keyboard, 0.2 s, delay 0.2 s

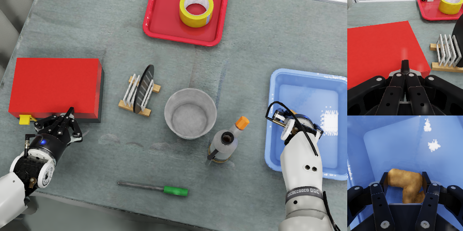R 366 1030 326, 26 82 51, 89 0 -46, 55. L -271 901 299, 22 47 85, 97 0 -25, 0. Camera 1052, 0 95 31, 100 0 0

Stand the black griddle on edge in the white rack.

R> a1 r20 w1 x41 L> a51 f4 s4 i2 q2 l1
